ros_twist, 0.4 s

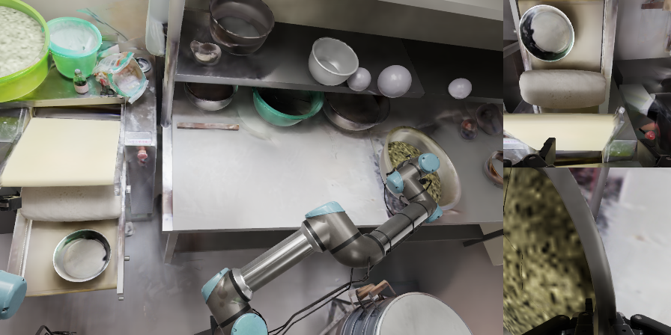R 571 -1084 152, 30 -25 -92, -21 93 -32, 12. L 380 357 413, 47 -1 -88, 1 100 0, 87. Camera -1 0 1341, 43 -29 -85, -13 -96 26

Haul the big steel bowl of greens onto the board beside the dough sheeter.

right_twist: {linear: {x: 0.001, y: 0.036, z: 0.002}, angular: {x: 0.00, y: 0.02, z: -0.02}}
right_gripper: {position: 0.000}
left_twist: {linear: {x: 0.000, y: 0.000, z: 0.000}, angular: {x: 0.00, y: 0.00, z: 0.00}}
left_gripper: {position: 0.087}
